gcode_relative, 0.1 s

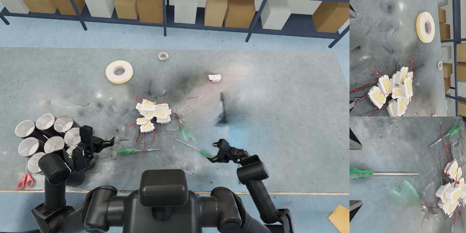R 301 -248 74, 32 63 -71, 89 -45 0, 76. L 358 321 201, 77 -24 -58, -29 -96 2, 107. Camera 16 -32 1132, 43 -1 -90, 1 -100 1

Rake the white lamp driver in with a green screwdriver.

T1 G91 G1 X-0.6 Y0.0 Z-12.6 A-0.1 B-0.3 C0.1 S51.4
